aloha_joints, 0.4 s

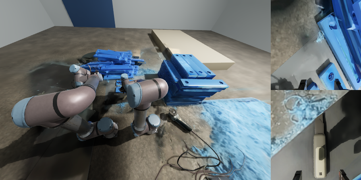R joints 105 -81 121 -130 -89 53, 413 44 67, 0 0 -100, 60 80 0, 62. L joints 103 -90 116 -142 -115 132, 529 353 246, 48 -33 -82, 67 -47 58, 48. Camera -203 5 893, 63 -9 -77, -9 -99 4
[1.790, -1.573, 2.022, -2.475, -2.003, 2.308, 0.54, 1.837, -1.415, 2.112, -2.264, -1.560, 0.924, 0.71]

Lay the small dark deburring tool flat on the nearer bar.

[1.790, -1.573, 2.023, -2.475, -2.003, 2.307, 0.55, 1.847, -1.410, 2.113, -2.273, -1.560, 0.913, 0.71]
